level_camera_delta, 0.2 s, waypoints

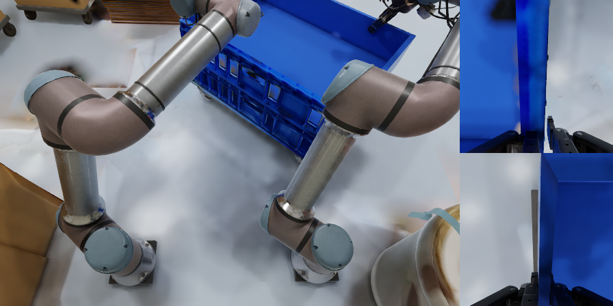R 495 648 877, -29 92 25, -66 -1 -75, 13. L -93 644 802, -23 95 21, -66 0 -75, 14. Camera 1012, -2 87 49, 100 2 0

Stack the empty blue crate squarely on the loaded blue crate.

R503502502500500500487 L503504500499500501486
